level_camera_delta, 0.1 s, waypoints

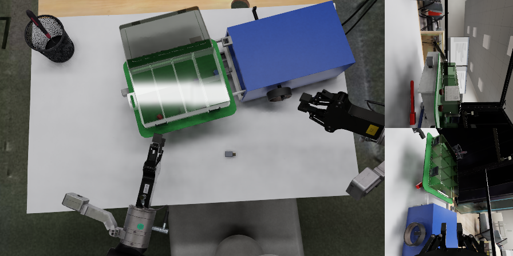R 220 624 157, -85 32 42, -11 -88 46, 17. L -71 698 91, 22 -1 98, 0 -100 -1, 58. Camera 816, 0 98 17, 100 0 0

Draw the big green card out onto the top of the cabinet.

R475520489457509543501 L494464495497502511501
